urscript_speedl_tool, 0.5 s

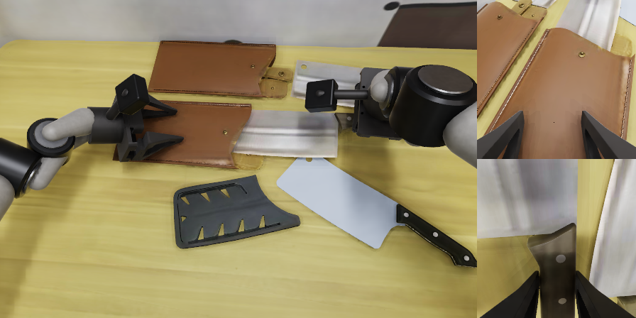R 195 523 280, 4 98 18, 13 -18 97, 31. L -130 526 279, 83 51 25, 26 6 -96, 51. Camera 552, -3 92 38, 100 3 0

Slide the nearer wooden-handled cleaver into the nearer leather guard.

speedl(in_tool([0.116, -0.004, 0.007, 0.08, 0.02, -0.05]), a=5) # right
rq_move(255) # right
speedl(in_tool([0.001, 0.001, 0.001, 0.00, 0.00, 0.00]), a=5) # left
rq_move(109) # left
